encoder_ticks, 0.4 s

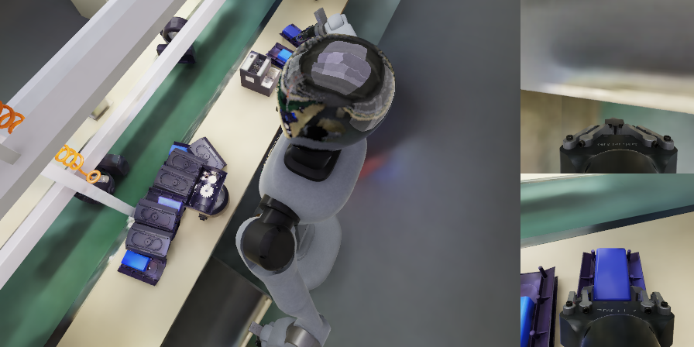R joints -75 31 57 39 30 -19 -40, 351 -883 806, 69 -25 -68, -34 -94 1, 54. L joints 112 -68 -35 -49 -14 3 4, -136 531 414, 11 23 -97, -1 -97 -23, 0. Camera -23 288 1911, 16 -32 -93, -89 -45 0
1196,2404,2694,2487,2390,1834,1595,54,3322,1277,1649,1495,1889,2081,2099,0

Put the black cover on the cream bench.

1222,2405,2674,2454,2383,1853,1586,40,3308,1274,1655,1519,1895,2075,2095,0
